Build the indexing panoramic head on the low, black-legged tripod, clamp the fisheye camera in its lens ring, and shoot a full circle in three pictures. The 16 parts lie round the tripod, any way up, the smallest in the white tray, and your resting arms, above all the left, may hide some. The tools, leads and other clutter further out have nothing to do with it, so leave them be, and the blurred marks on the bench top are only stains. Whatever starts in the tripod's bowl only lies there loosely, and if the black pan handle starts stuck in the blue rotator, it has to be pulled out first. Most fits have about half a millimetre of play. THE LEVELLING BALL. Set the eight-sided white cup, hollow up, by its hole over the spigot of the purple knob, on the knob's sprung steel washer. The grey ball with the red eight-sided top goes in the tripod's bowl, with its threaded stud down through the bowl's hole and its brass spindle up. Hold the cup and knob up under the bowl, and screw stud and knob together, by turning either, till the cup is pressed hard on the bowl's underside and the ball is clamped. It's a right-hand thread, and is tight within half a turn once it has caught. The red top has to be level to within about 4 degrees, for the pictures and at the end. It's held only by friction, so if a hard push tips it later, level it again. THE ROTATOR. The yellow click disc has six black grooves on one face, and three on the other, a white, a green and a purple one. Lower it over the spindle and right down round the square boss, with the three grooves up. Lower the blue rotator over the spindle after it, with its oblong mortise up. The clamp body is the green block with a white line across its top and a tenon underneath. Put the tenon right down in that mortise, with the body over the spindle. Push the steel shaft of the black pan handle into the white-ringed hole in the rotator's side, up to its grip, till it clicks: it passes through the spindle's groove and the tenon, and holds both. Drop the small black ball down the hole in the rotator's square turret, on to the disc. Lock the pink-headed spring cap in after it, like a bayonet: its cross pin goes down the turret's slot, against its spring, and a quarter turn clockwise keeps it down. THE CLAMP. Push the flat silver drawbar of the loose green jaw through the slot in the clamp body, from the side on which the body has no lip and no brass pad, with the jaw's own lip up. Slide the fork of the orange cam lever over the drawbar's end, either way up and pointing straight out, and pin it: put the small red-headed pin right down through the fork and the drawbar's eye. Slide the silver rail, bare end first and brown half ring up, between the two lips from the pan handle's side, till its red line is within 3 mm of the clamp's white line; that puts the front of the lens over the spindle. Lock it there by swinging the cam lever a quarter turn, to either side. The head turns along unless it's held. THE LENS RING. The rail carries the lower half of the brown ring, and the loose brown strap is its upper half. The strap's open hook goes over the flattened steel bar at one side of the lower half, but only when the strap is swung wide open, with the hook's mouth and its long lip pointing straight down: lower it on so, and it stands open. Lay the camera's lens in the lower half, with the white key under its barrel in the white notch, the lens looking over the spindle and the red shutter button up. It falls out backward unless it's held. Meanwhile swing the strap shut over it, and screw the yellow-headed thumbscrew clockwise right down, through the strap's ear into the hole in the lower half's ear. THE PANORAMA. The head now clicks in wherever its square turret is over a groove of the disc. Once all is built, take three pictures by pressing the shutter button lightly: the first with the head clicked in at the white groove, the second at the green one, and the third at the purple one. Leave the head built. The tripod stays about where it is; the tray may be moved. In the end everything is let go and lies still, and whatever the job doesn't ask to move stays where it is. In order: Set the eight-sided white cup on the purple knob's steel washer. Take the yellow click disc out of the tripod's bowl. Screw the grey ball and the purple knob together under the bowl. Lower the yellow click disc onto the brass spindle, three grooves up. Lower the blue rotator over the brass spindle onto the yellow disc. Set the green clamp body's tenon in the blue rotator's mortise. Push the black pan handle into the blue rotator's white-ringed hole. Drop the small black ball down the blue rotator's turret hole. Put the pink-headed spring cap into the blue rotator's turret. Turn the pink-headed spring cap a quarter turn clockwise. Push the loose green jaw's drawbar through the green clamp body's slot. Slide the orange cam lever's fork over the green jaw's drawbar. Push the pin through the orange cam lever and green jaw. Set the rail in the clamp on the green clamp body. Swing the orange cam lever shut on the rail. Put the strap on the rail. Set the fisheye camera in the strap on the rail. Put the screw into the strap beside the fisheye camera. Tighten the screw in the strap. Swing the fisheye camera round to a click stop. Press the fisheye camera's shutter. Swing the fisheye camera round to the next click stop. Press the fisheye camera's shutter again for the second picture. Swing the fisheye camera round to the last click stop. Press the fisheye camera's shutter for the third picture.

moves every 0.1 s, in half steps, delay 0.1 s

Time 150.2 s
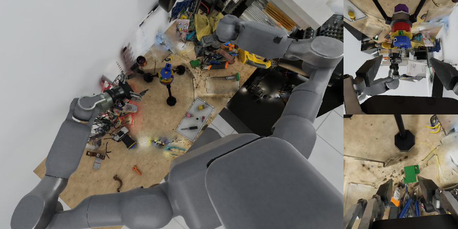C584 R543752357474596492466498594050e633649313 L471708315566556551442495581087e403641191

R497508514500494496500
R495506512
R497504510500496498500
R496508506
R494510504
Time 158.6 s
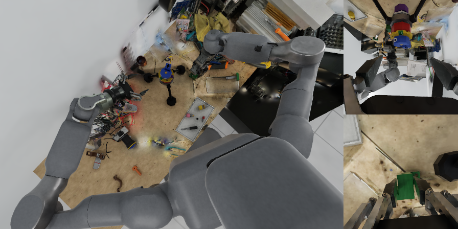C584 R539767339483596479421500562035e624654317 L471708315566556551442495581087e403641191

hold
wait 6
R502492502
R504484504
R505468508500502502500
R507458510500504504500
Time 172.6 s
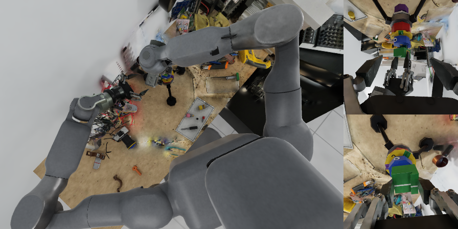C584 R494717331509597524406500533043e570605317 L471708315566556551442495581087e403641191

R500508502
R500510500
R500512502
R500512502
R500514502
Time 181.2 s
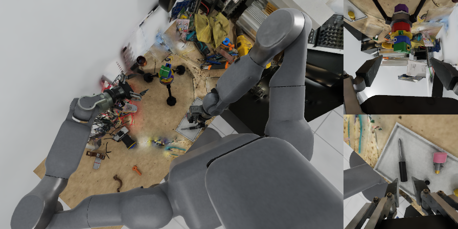C584 R537763262486595473492526596027e585618323 L471708315566556551442495581087e403641191

R493520492500500498500
R493516492
R494514496e506526506
R496512494e512528505
R494512494
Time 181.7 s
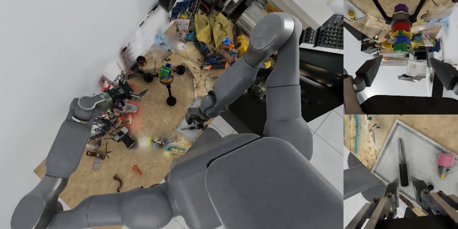C584 R536767261488596473492526596027e582623324 L471708315566556551442495581087e403641191

R494512494
R496510498
R496504498
hold
hold
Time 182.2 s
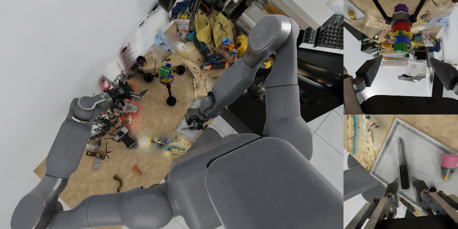C584 R535769260487596473492526596027e583626324 L471708315566556551442495581087e403641191

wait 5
R500504500
R500506498
R500508498500500502500
R502508498
R504508498
R504508498498502502500e516516503
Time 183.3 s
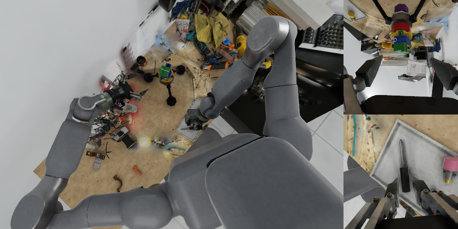C584 R535770259486595473492526596027e583628325 L471708315566556551442495581087e403641191

R504506500e518512503
R504502500
hold
hold
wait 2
R502500500500500498473
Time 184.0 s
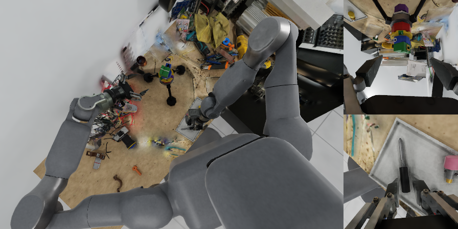C584 R535771259485595473492526596027e584629325 L471708315566556551442495581087e403641191

R502500500500498500473
R500500500502498500482
R500500500502500500485
R500500500500500500485
R500500500500500500485
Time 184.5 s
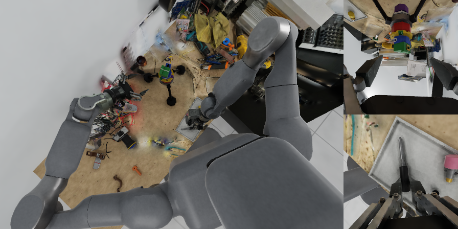C584 R535771259485595473492526596016e584629325 L471708315566556551442495581087e403641191

hold
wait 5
R498490500
R498482500
R492468505498504502490
R489458509498510504490
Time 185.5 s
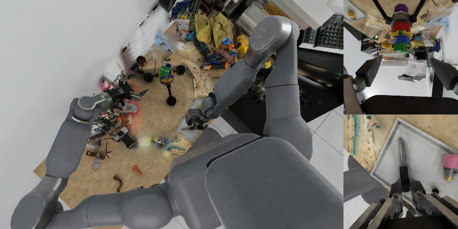C584 R536769259485595473493526596016e586628325 L471708315566556551442495581087e403641191

R477458518496522506490
R469464522495530508490
R466470528495534510490e576504495
R466470528495536510490e576512495
R464472526493538511490
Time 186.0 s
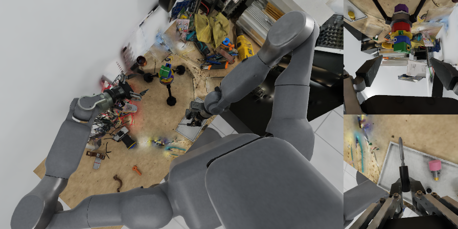C584 R529760265472593474516531594016e599624324 L471708315566556551442495581087e403641191

R464472524493536511490
R464474526495536510490
R464474526495536510490
R466474524493536511490e555526488
R468472524493536513490e555530488
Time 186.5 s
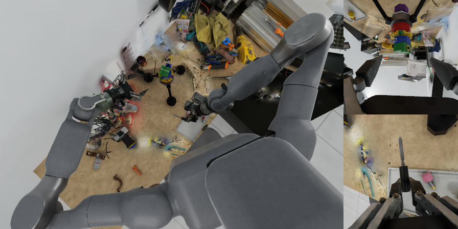C584 R520754272457588481543538582016e612627322 L471708315566556551442495581087e403641191

R466472524493536513490
R466474524493536511490
R466474524493536511490
R465472522493536511490
R467472522495534510490e526536492
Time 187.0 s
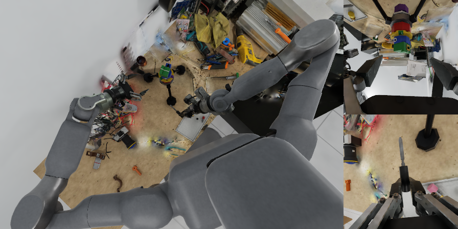C584 R512747279445583493563547561016e620633320 L471708315566556551442495581087e403641191

R465472522495534510490e522540493
R465472522493536511490
R465472522493536511490
R465472522493536511490
R463474518493534511490
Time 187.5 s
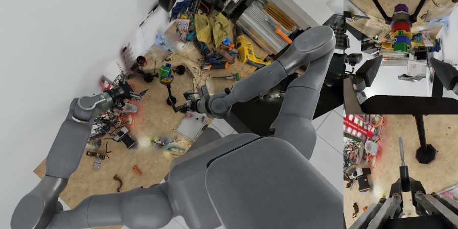C584 R504741286438578509575555535016e622641319 L471708315566556551442495581087e403641191

R463474518493532513490
R463472518493534513490e490552499
R465472520493534511490e488562499
R461472517493534511490
R461472521493534513490
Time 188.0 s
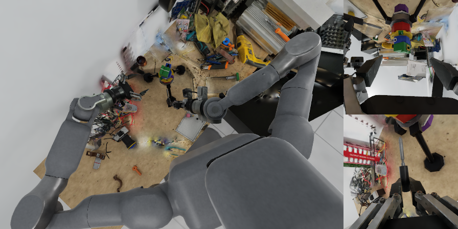C584 R497735293437574525577563507016e619655318 L471708315566556551442495581087e403641191

R461472521493534513490e490612477
R463474522493536511490e508678439
R465478518489538513490
R473484512489528511490
R485492509490516507490e491574456
